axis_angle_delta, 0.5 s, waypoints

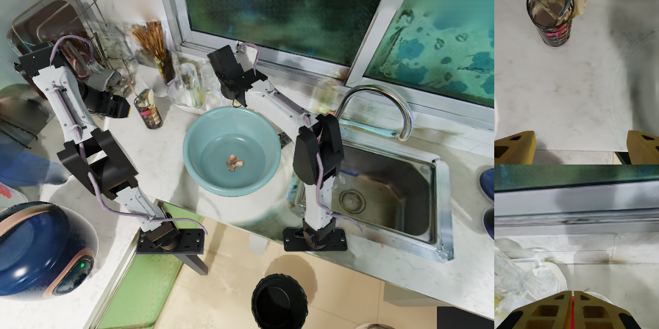R 469 -9 268, 85 -21 -48, -29 -95 -10, 0. L 320 374 261, 37 -19 -91, -26 -96 10, 61. Camera -190 -3 849, 49 -1 -87, -1 -100 1

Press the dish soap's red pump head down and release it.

right position: -2.1 1.3 4.2; rotation: -0.40 0.87 0.29 11.2
left position: 0.0 0.0 0.0; gripper: 6.1
